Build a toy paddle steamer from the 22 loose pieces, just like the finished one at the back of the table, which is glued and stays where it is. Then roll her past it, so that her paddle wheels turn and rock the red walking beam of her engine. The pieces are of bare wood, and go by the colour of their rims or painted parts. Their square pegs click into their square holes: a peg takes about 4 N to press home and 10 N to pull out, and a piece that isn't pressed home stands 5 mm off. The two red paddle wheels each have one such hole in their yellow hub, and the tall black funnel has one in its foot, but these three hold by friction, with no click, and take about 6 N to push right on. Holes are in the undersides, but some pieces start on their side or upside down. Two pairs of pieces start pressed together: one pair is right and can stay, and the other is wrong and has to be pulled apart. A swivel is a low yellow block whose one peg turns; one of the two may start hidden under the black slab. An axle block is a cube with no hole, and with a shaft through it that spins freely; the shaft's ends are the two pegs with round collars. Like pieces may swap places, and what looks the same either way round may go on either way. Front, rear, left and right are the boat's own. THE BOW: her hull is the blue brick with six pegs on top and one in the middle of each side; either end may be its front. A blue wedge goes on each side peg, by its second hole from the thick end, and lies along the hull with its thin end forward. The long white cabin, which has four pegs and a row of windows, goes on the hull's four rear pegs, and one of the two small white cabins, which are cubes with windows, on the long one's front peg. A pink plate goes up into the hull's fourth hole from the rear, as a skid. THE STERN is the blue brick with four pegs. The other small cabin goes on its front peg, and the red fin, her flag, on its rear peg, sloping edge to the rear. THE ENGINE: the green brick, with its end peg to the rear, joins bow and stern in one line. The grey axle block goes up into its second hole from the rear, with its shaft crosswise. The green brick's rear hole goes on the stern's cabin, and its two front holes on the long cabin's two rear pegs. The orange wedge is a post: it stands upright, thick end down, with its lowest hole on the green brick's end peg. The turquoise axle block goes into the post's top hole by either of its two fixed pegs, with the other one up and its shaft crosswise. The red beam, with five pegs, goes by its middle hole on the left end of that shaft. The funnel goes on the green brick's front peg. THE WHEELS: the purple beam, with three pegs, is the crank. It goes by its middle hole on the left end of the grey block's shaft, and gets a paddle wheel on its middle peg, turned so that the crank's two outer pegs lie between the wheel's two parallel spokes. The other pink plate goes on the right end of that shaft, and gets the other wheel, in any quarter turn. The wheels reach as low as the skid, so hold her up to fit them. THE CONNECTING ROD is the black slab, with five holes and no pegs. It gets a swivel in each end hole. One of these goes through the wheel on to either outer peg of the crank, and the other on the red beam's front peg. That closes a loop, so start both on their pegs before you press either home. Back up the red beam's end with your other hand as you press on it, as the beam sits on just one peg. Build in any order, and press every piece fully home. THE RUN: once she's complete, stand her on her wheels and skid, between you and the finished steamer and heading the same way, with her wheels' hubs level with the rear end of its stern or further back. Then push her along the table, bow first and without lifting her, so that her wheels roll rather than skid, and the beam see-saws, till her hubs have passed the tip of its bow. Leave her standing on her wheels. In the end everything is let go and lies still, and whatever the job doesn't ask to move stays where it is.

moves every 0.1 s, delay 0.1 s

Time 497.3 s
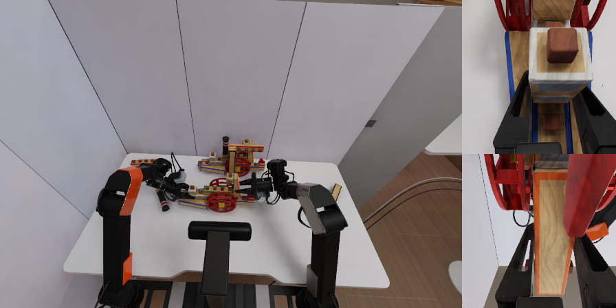C546 R510669369403523502497499400031 L467688370586551496497497400032

R504501501
R503501501
R502501500
R503501500
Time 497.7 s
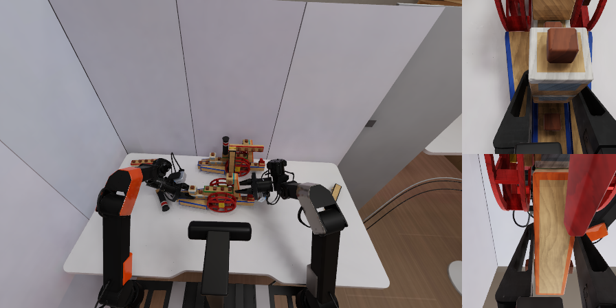C546 R510669369403523502498500400031 L467688370586551496497498400032

R503500501
R503500501
hold
hold
hold
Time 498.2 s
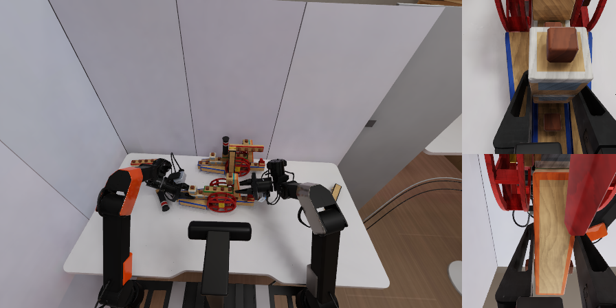C546 R510670369403523502498500400031 L468688370586550496497498400032

L499501500499500501514
L499501500499500501508
L499501501500500501507
L499502503
L499501503
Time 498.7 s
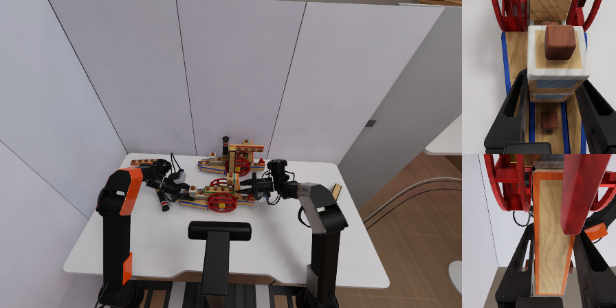C546 R511670369403524502498499400031 L468687369587549495497495400040

L499501502
hold
hold
L489494501
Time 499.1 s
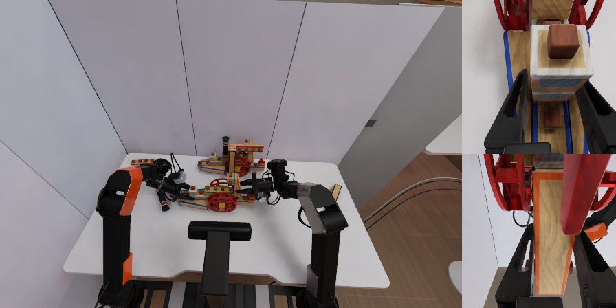C546 R511670369403524502498499400031 L468688369586550495497497400040

L478488501500499501500
L468485509497494504500
L465485515496490507500
L473487514497492506500
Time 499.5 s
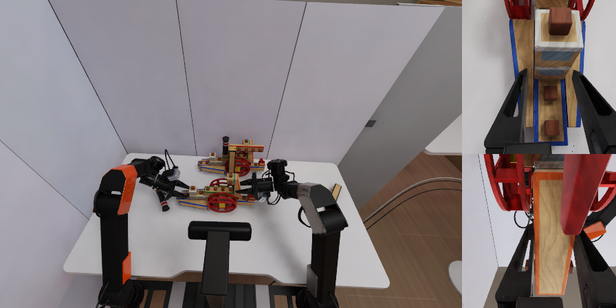C546 R511670369403524502498499400031 L460684371584553497500495400040

L474491516496489507480
L471495520495485510480
L468495523496483511489
L468494522496483510500
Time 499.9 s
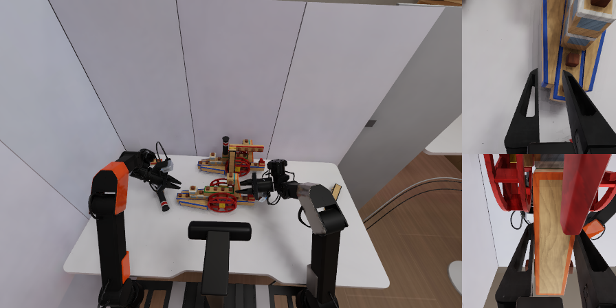C546 R511670369403524502498499400031 L447681379575565509520490403021

L469495521496482509500
L469497521497481508500
L470498521498481507500
L471497521499481507500
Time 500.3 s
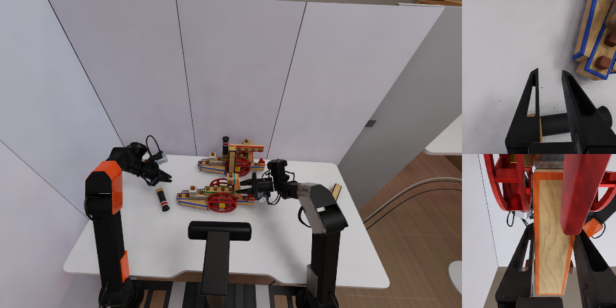C546 R511670369403524502498499400031 L437680386564574521542488410021

L471498521500480506500
L472498520500480505500
L472499519500480505500
L472500519501480504500
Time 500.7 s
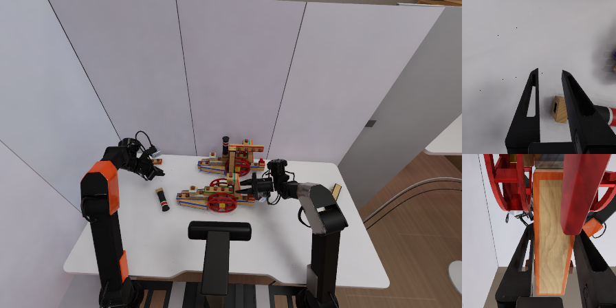C546 R511670369403524502498499400031 L425680395548580537569492428021

L473501519502480503500
L473503517501480503500
L473504517502480502500
L474504517503480502500
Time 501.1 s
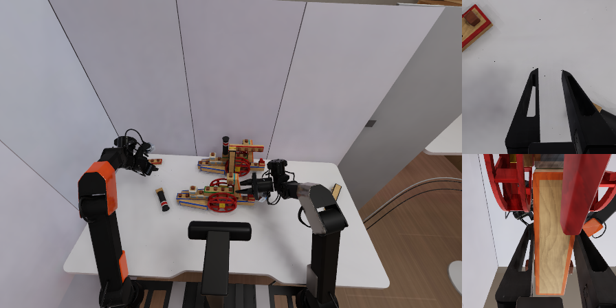C546 R511670369403524502498499400031 L416681402534581548585496447021

L474505516503480501500
L475505516503480500500
L474506517504480500500
L474508517505480500500
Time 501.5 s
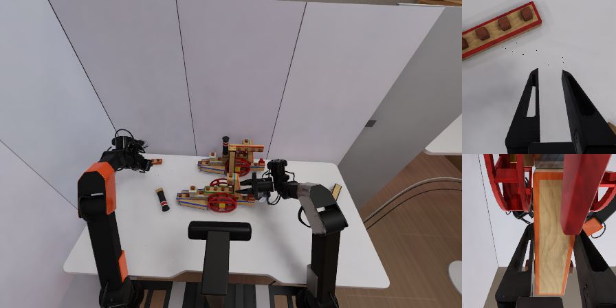C546 R511670369403524502498499400031 L406682409517578560596499473021

L476511515504482499500
L480512512503485499500
L484510510503488499500
L488510508502491499500
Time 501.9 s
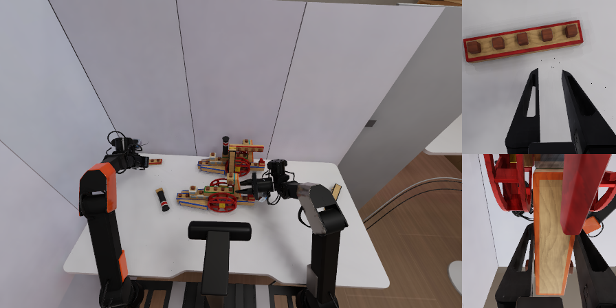C546 R511670369403524502498499400031 L398684415503574567600500496021

L491510507501493499500
L492509506501495499500
L494509505501496499500
L494508505501496500500
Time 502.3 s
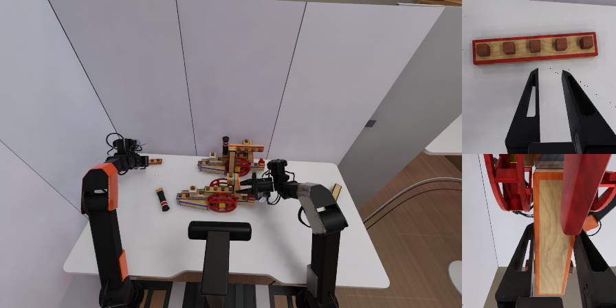C546 R511670369403524502498499400031 L395686418498572569600499505021

L494508504500496500500
L494508504500496499500
L495506504500497499500
L497504503
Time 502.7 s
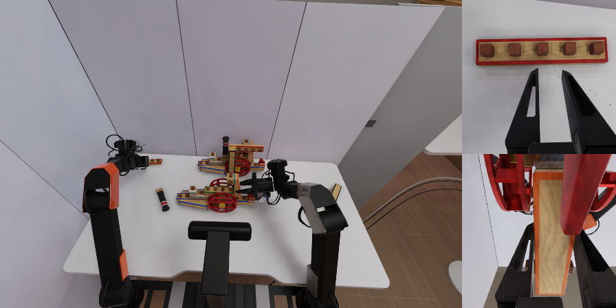C546 R511670369403524502498499400031 L394689419495572569600498509021

L498502501
L498501500
hold
hold
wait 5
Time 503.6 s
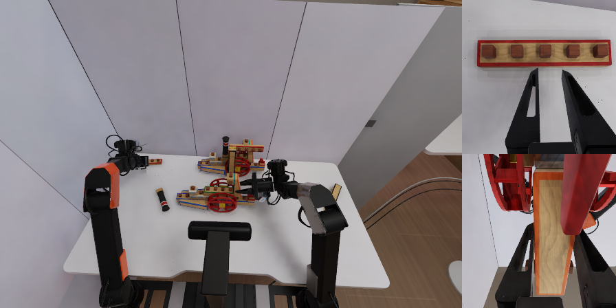C546 R511670369403524502498499400031 L393689420494572570599498510021

L499506507501499500500
L498511512
L499514512
L500514510
L500512509
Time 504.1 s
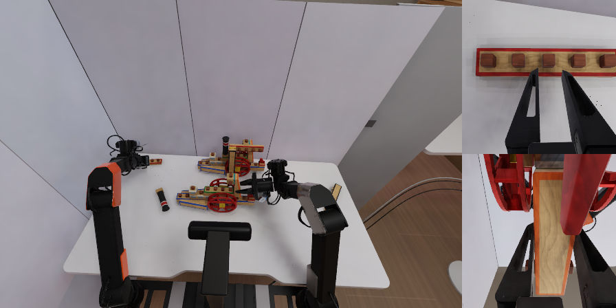C546 R511670369403524502498499400031 L392692423493571570599498511021

L501509506
L502507505
L502506505
L502506506
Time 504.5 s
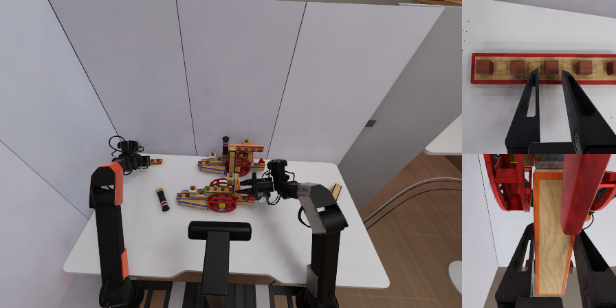C546 R511670369403524502498499400031 L391695426493571570599498512021

L502505504
L501505504
L501504504
L502503503500500500479
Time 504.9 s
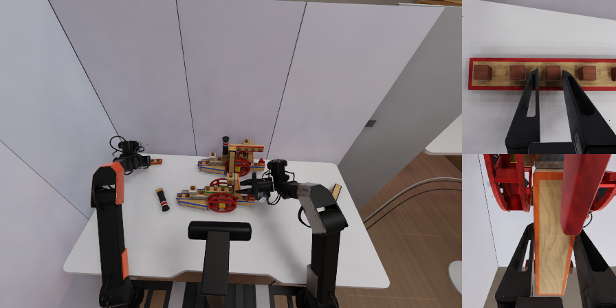C546 R511670369403524502498499400031 L391696427493571570599498512021

L502502502500500500479
L502501501500500500487
L503501501500501500487
L503501500500501500487
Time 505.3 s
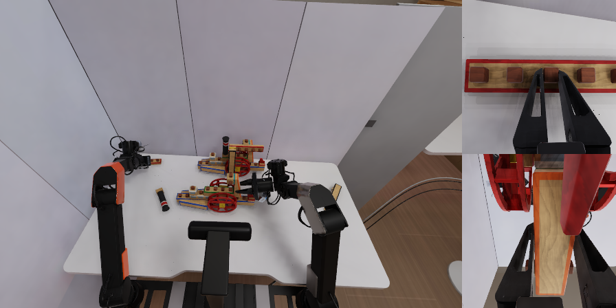C546 R511670369403524502498499400031 L391697428493571570599498512013

L503501500
L502500501
L502500500
L502500500
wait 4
L501489498
L500478497499501500490
L498477483498507501490
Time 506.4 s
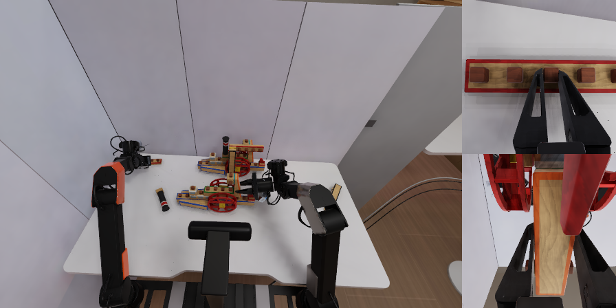C546 R511670369403524502498499400031 L392696426494573568599497512013

L494478472498511502490
L490484471498508502490
L489487469498507501490
L494491464498510501490
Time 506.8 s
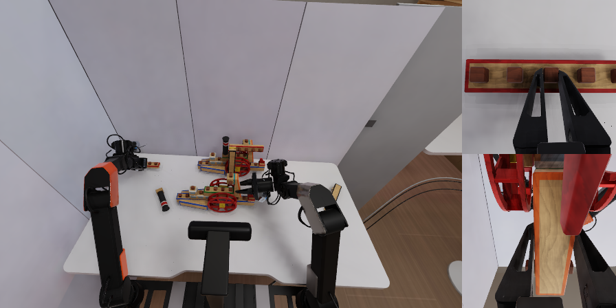C546 R511670369403524502498499400031 L392692417504575566600499495013

L493493461498510501490
L494492461500509500490
L497491461501509500490
L499491460500509500490
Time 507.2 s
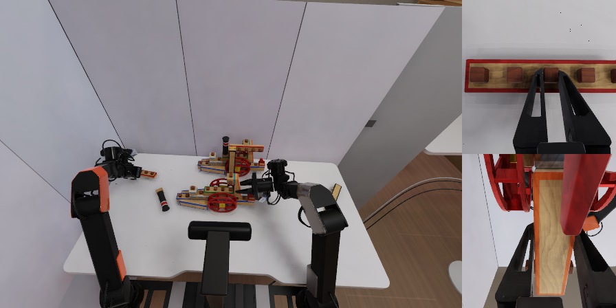C546 R511670369403524502498499400031 L392692404514578562598499480013

L501490461501509500490
L502491461502509499490
L503493460502509499490
L504493461503508499490
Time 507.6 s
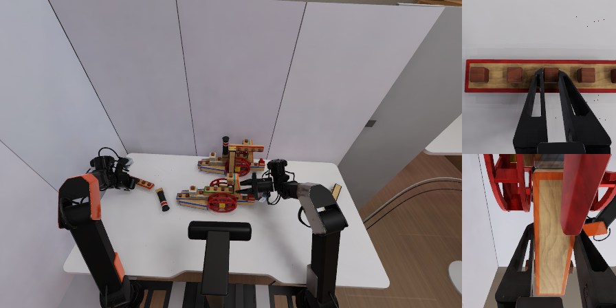C546 R511670369403524502498499400031 L395692388526577558593497463013

L506493462504507499490
L506493466504506499490
L506494470504506499490
L505496474504505500490
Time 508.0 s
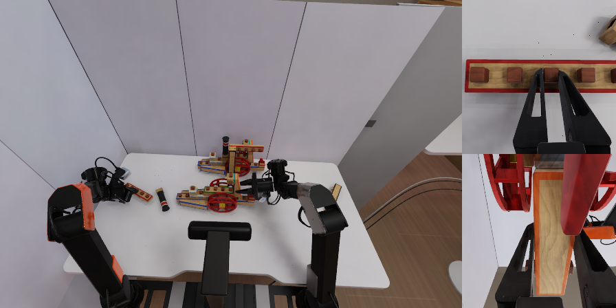C546 R511670369403524502498499400031 L399691374535574557588496452013

L504498478503503500490
L502498486
L500502492502500500490
L499505494502501500490
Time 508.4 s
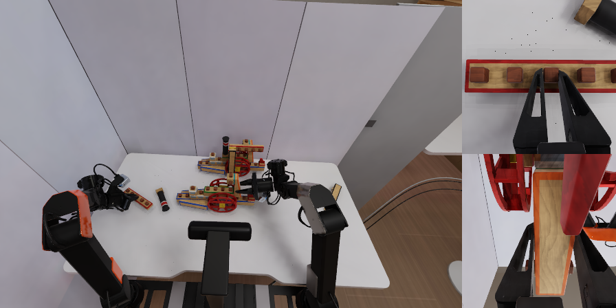C546 R511670369403524502498499400031 L402692368538572558586496449013

L498508494
L498507495
L498506496
L498506498
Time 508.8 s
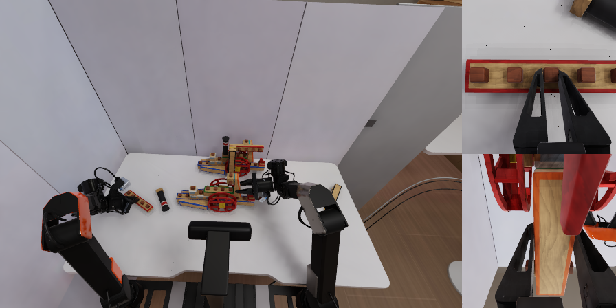C546 R511670369403524502498499400031 L402694367539572558585496448013

L497507500
L497508500
L497505499
L497502499
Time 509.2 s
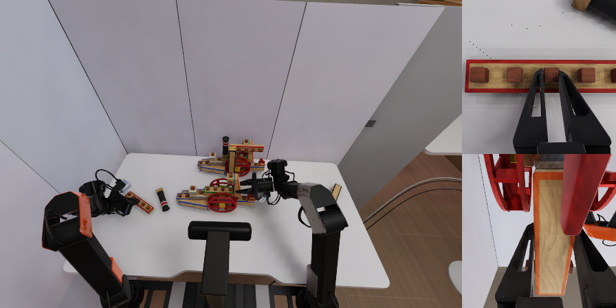C546 R511670369403524502498499400031 L402696367538572558585497448013

L497501499
L497501499
L497501499
L498501499
hold
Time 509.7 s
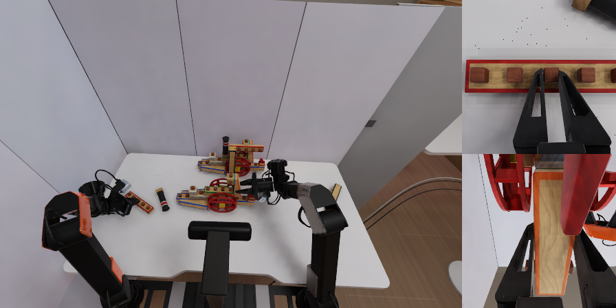C546 R511670369403524502498499400031 L402696367539571559585497448013

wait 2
L499501500500500500514
L499500500500500500507
L500500500500500500505
hold
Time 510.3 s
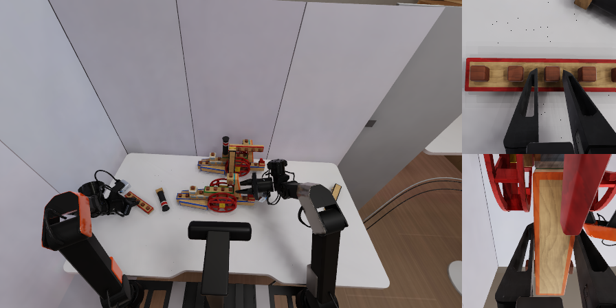C546 R511670369403524502498499400031 L401697366538572558585497448021

hold
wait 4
L495491493
L491483486
L489479487495494497500
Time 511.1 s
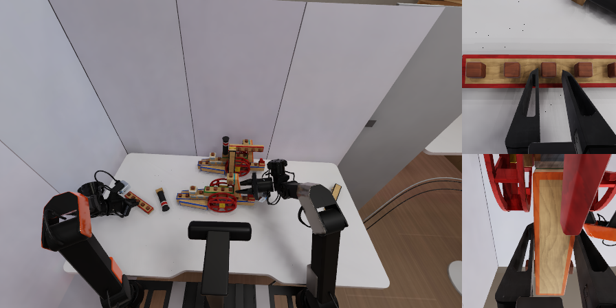C546 R511670369403524502498499400031 L401696364539572557585496447020

L491480492491489495500
L495487498488488494539
L498493501488487494539
L500497503487487495525
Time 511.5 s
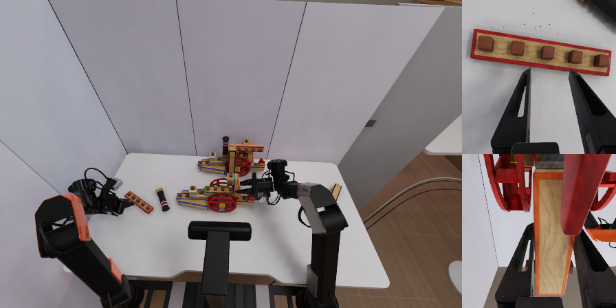C546 R511670369403524502498499400031 L398690361536577552592481465053

L503499503487489495506
L504499503487489495500
L503500503487487496500
L503499504487487496500
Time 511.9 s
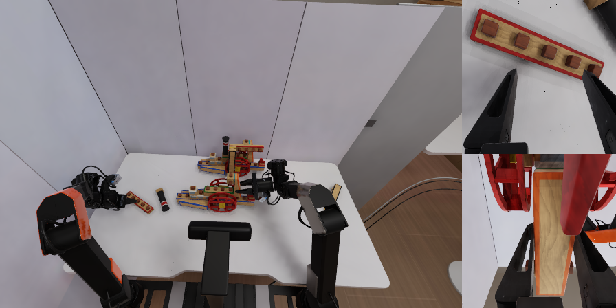C546 R511670369403524502498499400031 L398689362533583545594471484059

L503499504487488497500
L503500504487487498500
L504500504488486498500
L504500503488486498500
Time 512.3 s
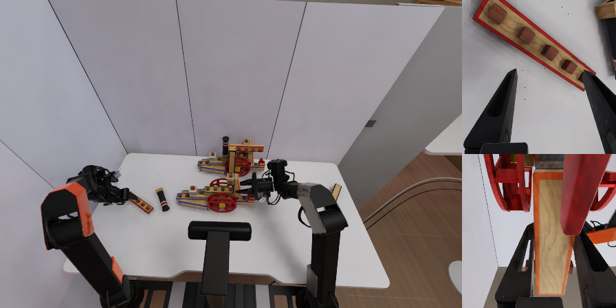C546 R511670369403524502498499400031 L399689363527590534593467513059

L503500503488487499500
L503500504488486499500
L503500504489486500500
L503500504489486501500
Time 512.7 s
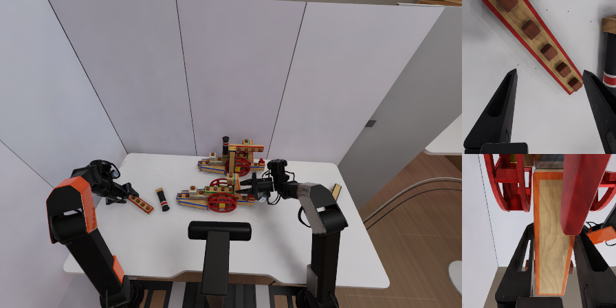C546 R511670369403524502498499400031 L399688364522594525587470538059

L504500504489485501500
L504501504489485502500
L503501504490485502500
L503501504490485503500
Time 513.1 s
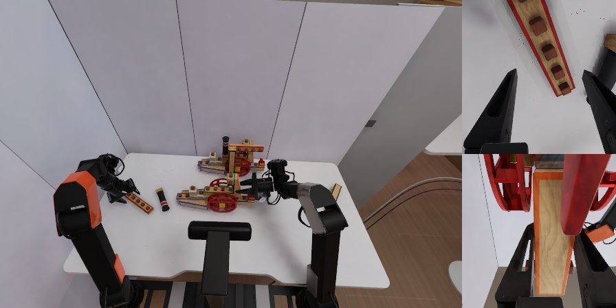C546 R511670369403524502498499400031 L400688365515598515576479561059

L503501504490485504500
L504502504491485505500
L504502504492485505500
L504505503494488504500
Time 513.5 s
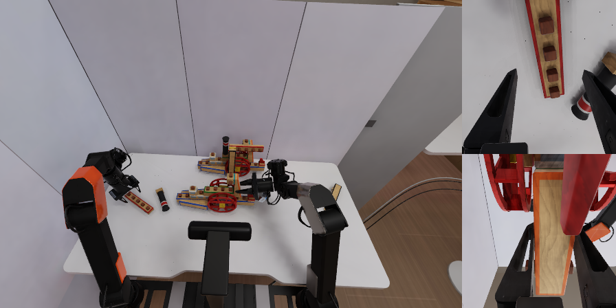C546 R511670369403524502498499400031 L400687365506600506560492580059

L503508503495492503500
L502510502495493503500
L502508501497495502500
L502505501
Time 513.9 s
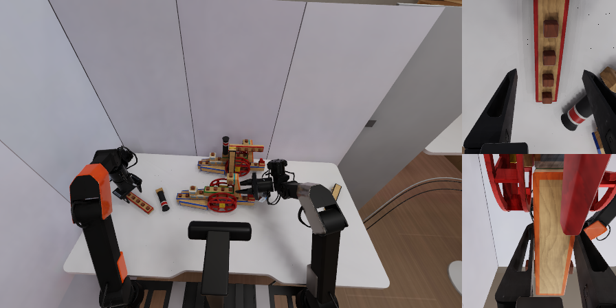C546 R511670369403524502498499400031 L401689366502600502552498586059

hold
hold
hold
L501509500
L502516501501500502500
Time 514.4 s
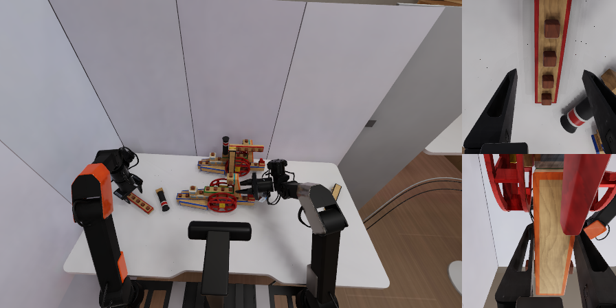C546 R511670369403524502498499400031 L401691367501600501551498586059

L502517499
L502513499
L500511500
L500507500
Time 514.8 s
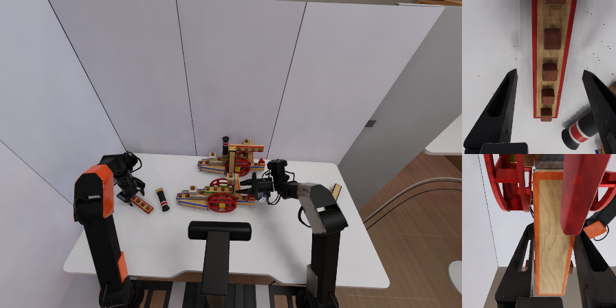C546 R511670369403524502498499400031 L401697366500600501551499586059

L500507499
L500507500
L500508500
L500506500
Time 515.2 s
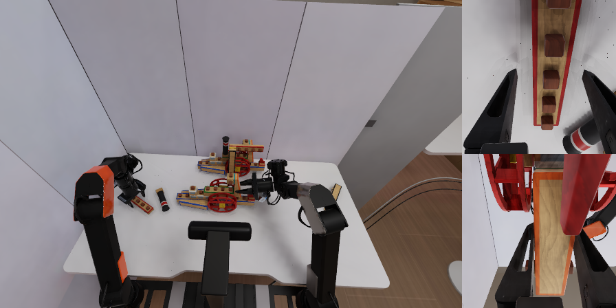C546 R511670369403524502498499400031 L401699366500600502551499586059

L500506500
L501507500
L500505500499500500460
L501503499499501500460
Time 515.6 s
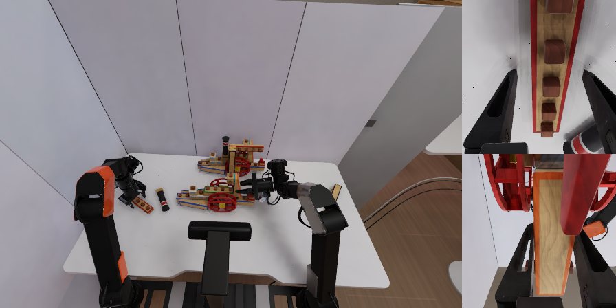C546 R511670369403524502498499400031 L401701366500600502551499586052

L500501500499500500460
L500500500500500500469
L500500500500500500469
L500500500500500500469
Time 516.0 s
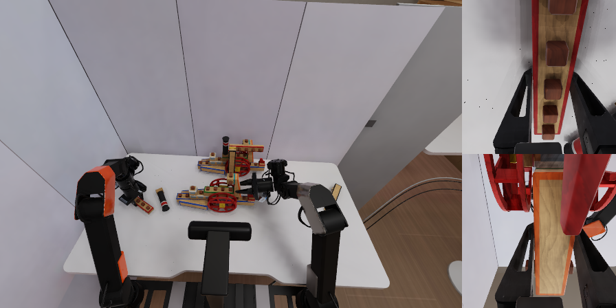C546 R511670369403524502498499400031 L401702366500600501551499586032

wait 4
L501488500
L502476500501501500490
L512465501506503505490
L521459500511506509490
L532459498515508510490
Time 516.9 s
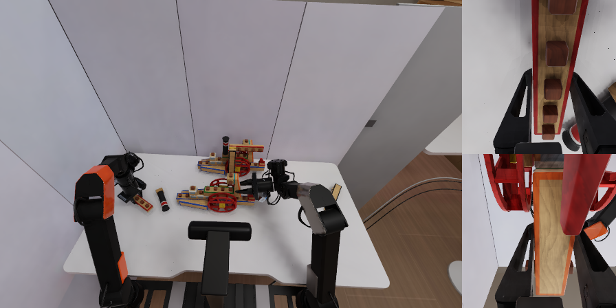C546 R511670369403524502498499400031 L405692366494600505554499584032

L535462497517508510490
L537466497519508509490
L539467496519508508490
L539469495520508506490
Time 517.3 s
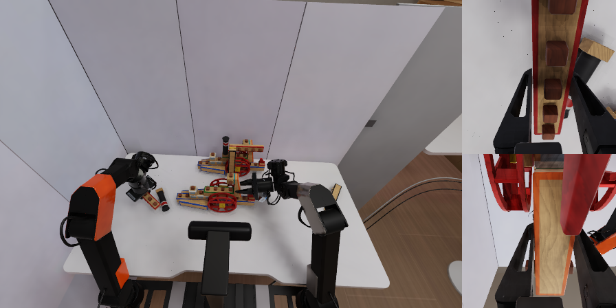C546 R511670369403524502498499400031 L415682365482595524560491579032

L539470496521508505490
L537472495520507504490
L537474495520506502490
L526482496513504500490
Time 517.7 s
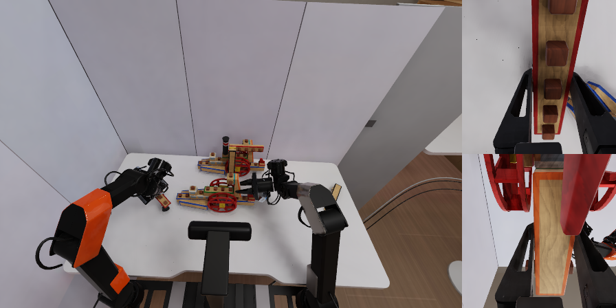C546 R511670369403524502498499400031 L430672364477582552568475569032

L526484495513504499490
L529482497517503500490
L525486496513504499490
L527486495513504498490
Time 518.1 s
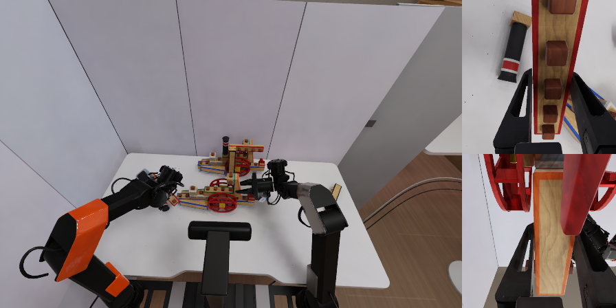C546 R511670369403524502498499400031 L441666363480572566571464561032

L529484496517502497490
L526489496511503497490
L526490495511503496490
L530486497516502495490
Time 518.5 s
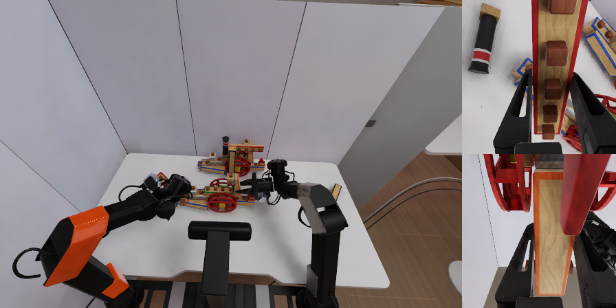C546 R511670369403524502498499400031 L449662362482559578570452553032

L525491496511503496490
L525493495511503494490
L529489497515501492490
L538489494516502489490
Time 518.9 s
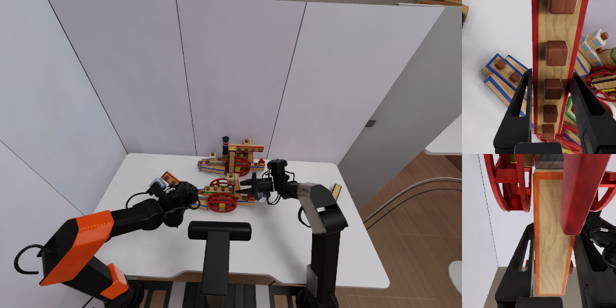C546 R511670369403524502498499400031 L459657361488544589566437540031

L539491494516503488490
L539495494514503488490
L538496494513502488490
L538497495512501486490
